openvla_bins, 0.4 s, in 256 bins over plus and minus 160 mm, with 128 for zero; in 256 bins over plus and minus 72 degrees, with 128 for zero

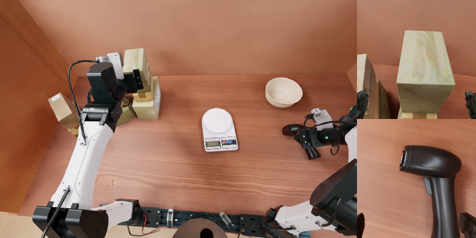R 510 68 716, -1 10 100, 98 -18 3, 87. L -192 -162 646, -2 -63 78, 99 -10 -6, 92. Camera 822, -9 -49 -86

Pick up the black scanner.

140 125 133 121 128 126 239 128 128 128 128 128 128 255
